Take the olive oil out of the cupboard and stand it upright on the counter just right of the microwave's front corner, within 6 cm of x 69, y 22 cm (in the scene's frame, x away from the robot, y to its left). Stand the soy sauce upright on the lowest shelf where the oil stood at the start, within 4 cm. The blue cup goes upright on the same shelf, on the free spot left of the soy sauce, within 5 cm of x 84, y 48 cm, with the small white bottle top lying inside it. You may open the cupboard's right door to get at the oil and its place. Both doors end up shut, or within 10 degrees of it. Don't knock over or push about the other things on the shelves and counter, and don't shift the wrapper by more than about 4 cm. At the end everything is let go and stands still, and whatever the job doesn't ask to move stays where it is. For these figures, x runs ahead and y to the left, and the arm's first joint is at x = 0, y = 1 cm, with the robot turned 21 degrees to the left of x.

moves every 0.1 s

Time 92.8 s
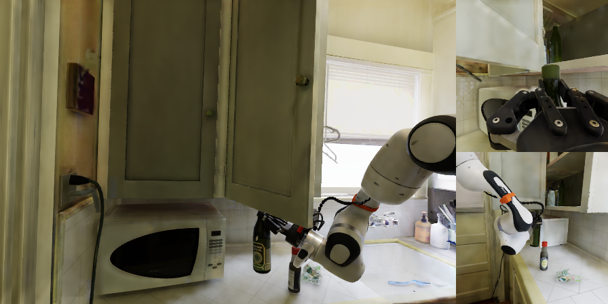C500 R534558459420463547550503587031e611493350

R487547486506507503490
R489540487506506502490
R492534490506504502490
R497526494505502503490
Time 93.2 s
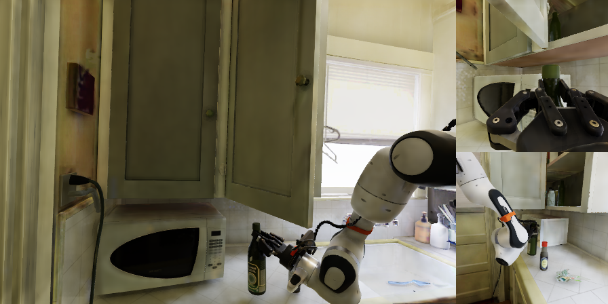C500 R530574455423463552555503583031e608499357

R501519497505501503490
R502511499506500503490
R501504501506500503490
R501503501505499502490
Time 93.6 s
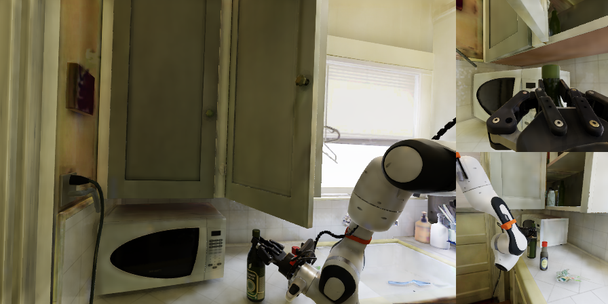C500 R530579455424461553556503583031e607503360

R501503501504499501490
R502503500504499501490
R502503499504499500490
R502503499503499500540
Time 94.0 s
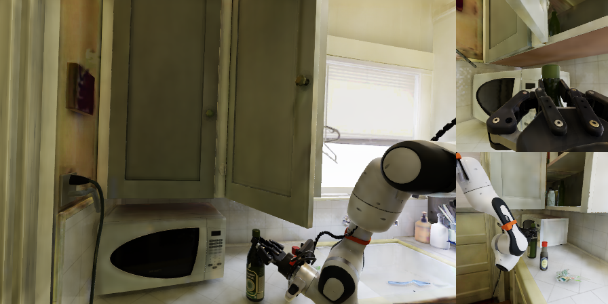C500 R530579455424460552556502583031e607504361

R502503499503499500540
R502503499503499500540
R501506498502499499533
R500507497501499499524
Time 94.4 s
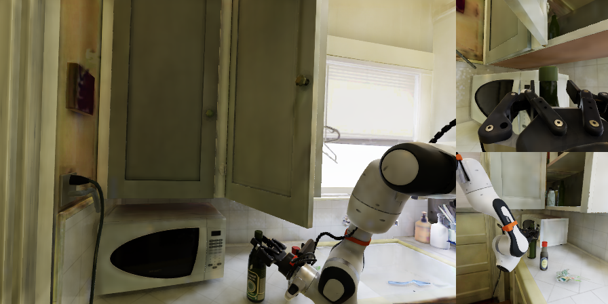C500 R530578455425458551556500583062e607504362

R499506497500499499515
R499503498500499499506
R499501498
R499499499
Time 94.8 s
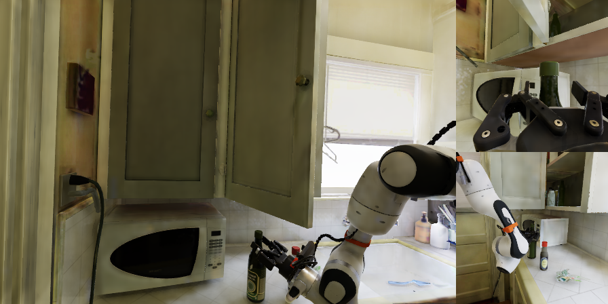C500 R530580455424459551556500583073e607505362

hold
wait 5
R509504492
R517509484
R528515475
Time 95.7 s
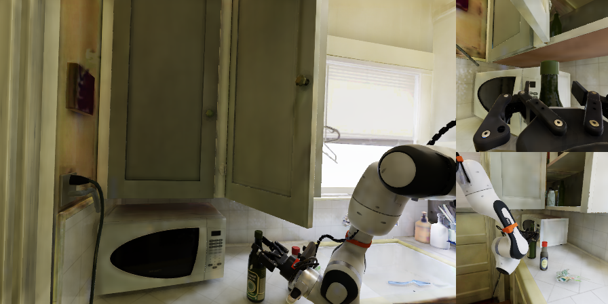C500 R532581453424459550555499584073e607505363

R536520468498501500500
R552527465494503496500
R564531465491505492500
R576533472487507487500
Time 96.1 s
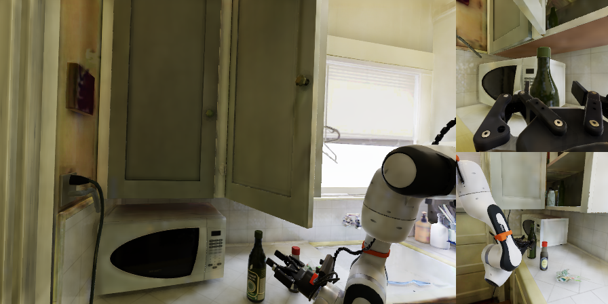C500 R546591446423466553557501582073e611504362

R583532479485509484500
R578532493483509481500
R571532503482509480500
R557532518482507481500
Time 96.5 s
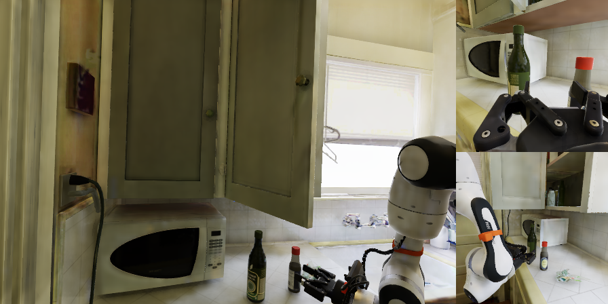C500 R570603446424489564564499576073e617499358

R547533529482506482500
R532528529485504486500
R522523528488503490500
R511515518491501494500
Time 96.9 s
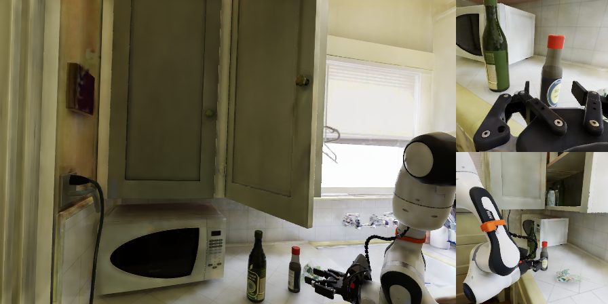C500 R581610454427508568568497573073e619497356

R504512510493501497500
R501510505494500499500
R500509502495500500500
R500508502495500500500
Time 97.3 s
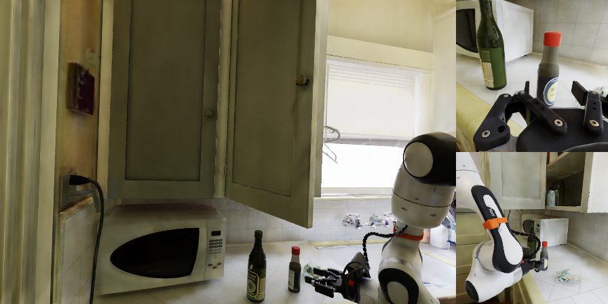C500 R581610455427510568568498573073e618497356

R500508502496500500500
R500506502497500500500
R499504502
R499503501
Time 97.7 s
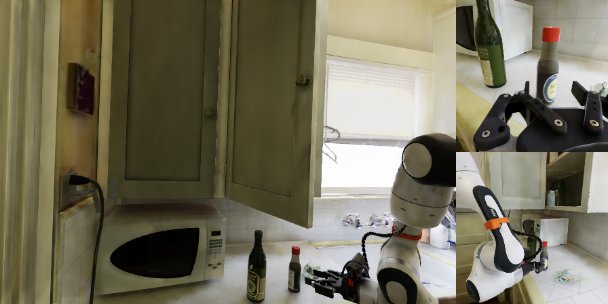C500 R581612456427512568568500573073e618498357

hold
hold
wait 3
R493500507
R487500514499500500500
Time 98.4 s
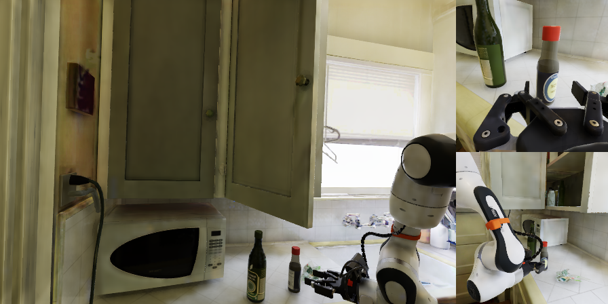C500 R581612456427513567568500574073e618498357

R479502523
R473504529
R473506530
R476508528
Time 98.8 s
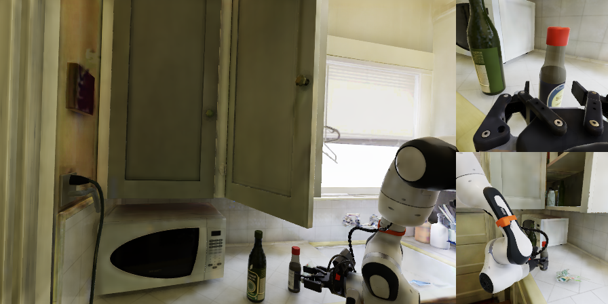C500 R573612463426514566566500575073e615500359

R483508523
R489507519
R496504513
R499502509
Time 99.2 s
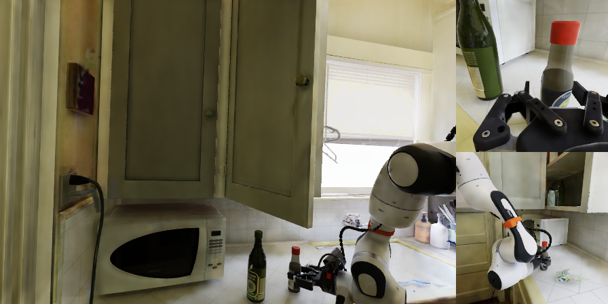C500 R568614467426514565566500575073e613503362

R502501506
R502501504
R502500504500502500460
R502500504500502500460
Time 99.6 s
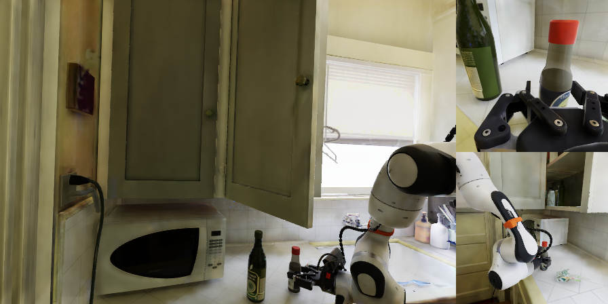C500 R568614467426514566567500575064e613503362

R501500503500502500460
R500500502500502500460
R500501501500501500460
R499501500500500500460
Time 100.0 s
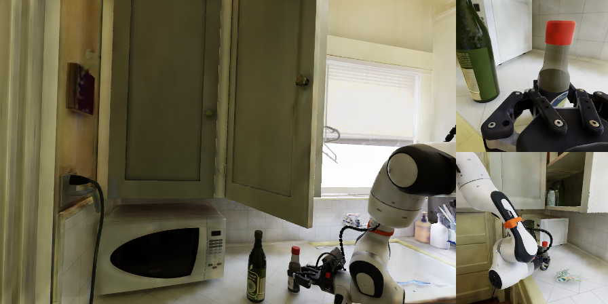C500 R569614468427514567568501573048e613503362

R500494499500500500460
R499486499500500500460
R499479499
R499472499
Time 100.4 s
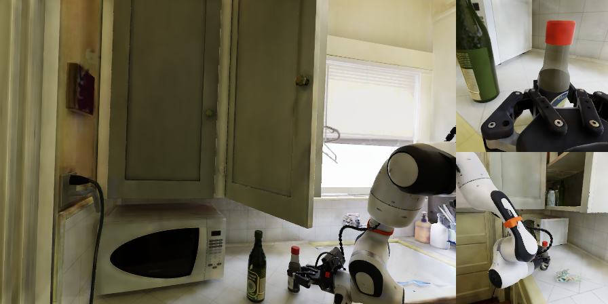C500 R569614468428515567568501573048e613503361

R500469499
R500469498
R500474496
R499479495
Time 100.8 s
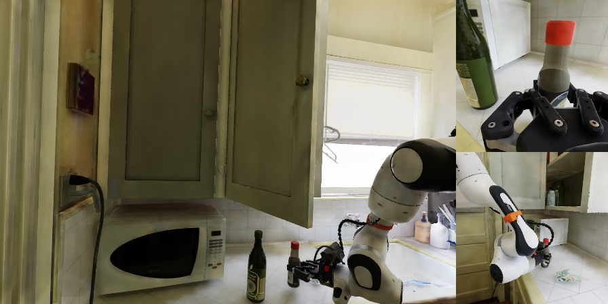C500 R569610470428515568569500573048e613501359

R499483493
R499485493
R500485493
R500485493
R500486493
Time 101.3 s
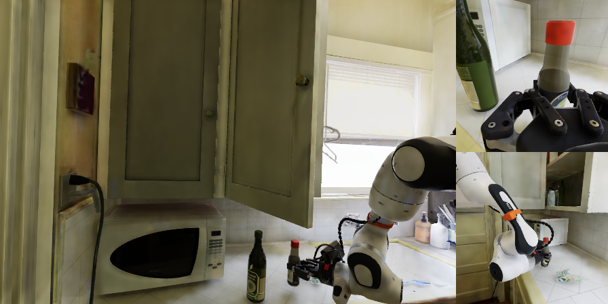C500 R568608469428514568569501573048e613500358

R500489494
R500493495
R501498497
hold
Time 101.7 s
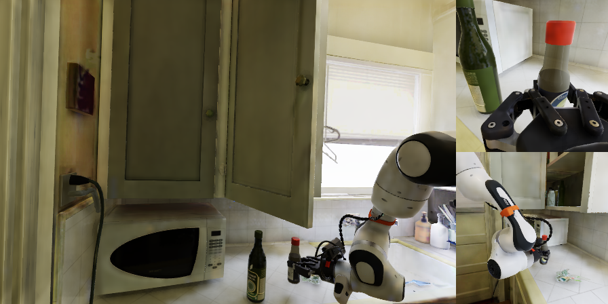C500 R568605468427514567568501573048e614498356

R502503501
R502502502
R502502503
R501501503
R501501503
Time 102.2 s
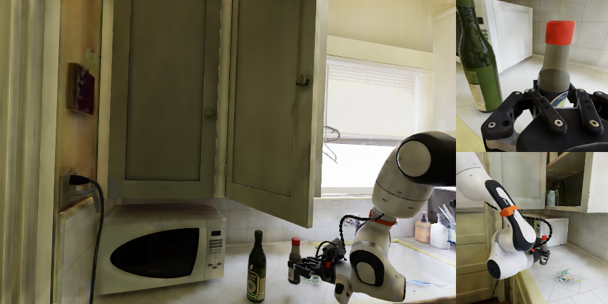C500 R568605467427514567568501573048e614498356

R500501503
R500501502
R499501502
R499501502
R495492503501498500490
R492483504501497500490
R485466505501494500490
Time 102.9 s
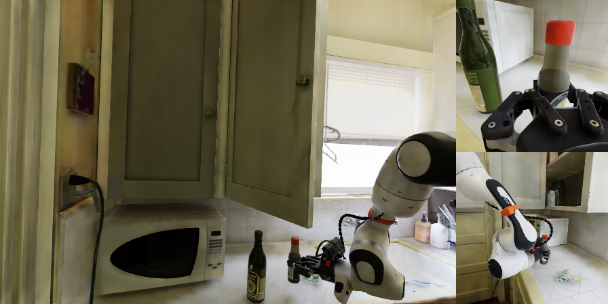C500 R568604468426514566566500575048e614497356

R479452505500493500490
R473435505500491500490
R468426504500491499490
R466422504499491498490
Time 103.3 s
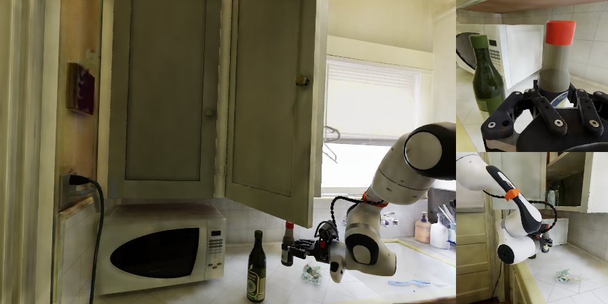C500 R560587470419511558558500581048e614493351

R465422503499491498490
R465423504498491498490
R466426505498492498490
R466427506499493498490
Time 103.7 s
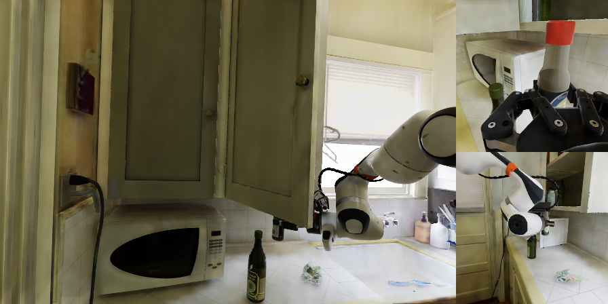C500 R550563471413511547548501588048e613488343

R465428508499494498490
R464428509499495498490
R463428511499495498490
R461429514499495498490
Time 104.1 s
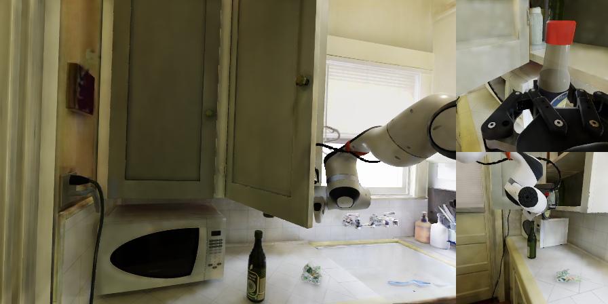C500 R540542473409512539540500592048e613486339

R459431517499495499490
R459440523500496499490
R458448528500497499490
R458465534
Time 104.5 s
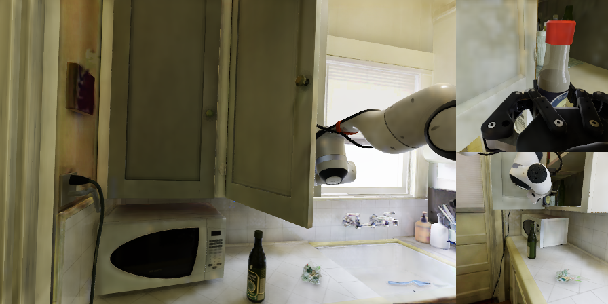C500 R529523475406513533533500594048e610487341

R458477539500499500490
R456487544
R454492548500499500490
R455496547
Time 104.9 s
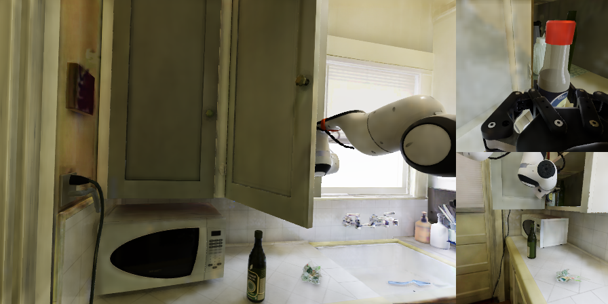C500 R518519483405515529529500596048e606494349

R456497543500500501490
R460500536
R464502530
R472504523
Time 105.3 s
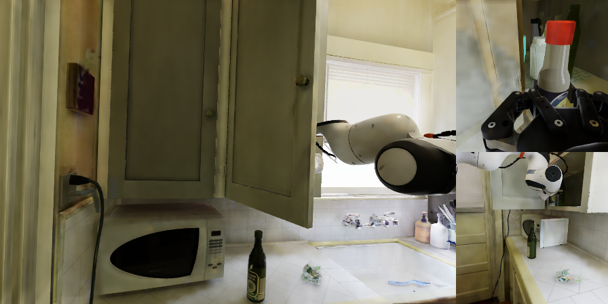C500 R508521490405515527527501596048e601503358

R478506518501502502490
R486506514
R491506511501502502490
R493502509501503502490
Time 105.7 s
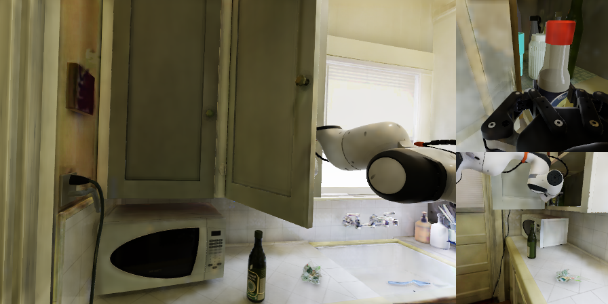C500 R505524493405515526527501596048e599507361

R494502507501503501490
R495502507501503501490
R495502507501503501490
R495502507501503501517
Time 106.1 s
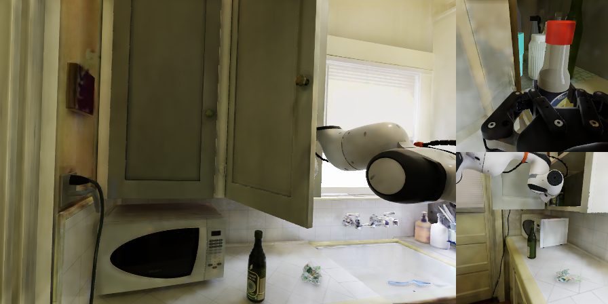C500 R505524493405515527527501596048e599507362

R495502507501503501517
R495502506501502501517
R496502504501501501510
R498502502
